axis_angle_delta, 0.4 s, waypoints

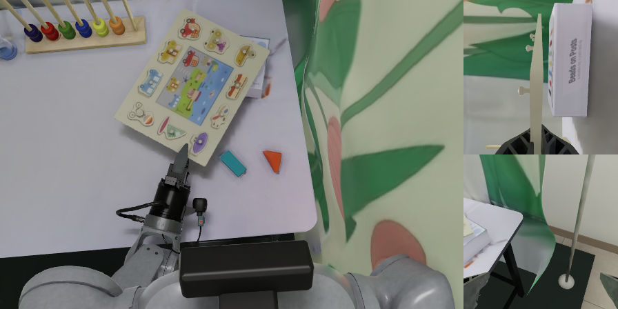R 350 -387 315, 73 34 -59, 40 -91 -2, 78. L 295 100 89, 96 -29 -3, -3 1 -100, 3. Camera 87 12 996, 20 -1 -98, -6 -100 0

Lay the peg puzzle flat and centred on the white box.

left position: 5.5 -4.4 -0.3; rotation: 0.02 0.03 -1.00 6.6; gripper: 0.0
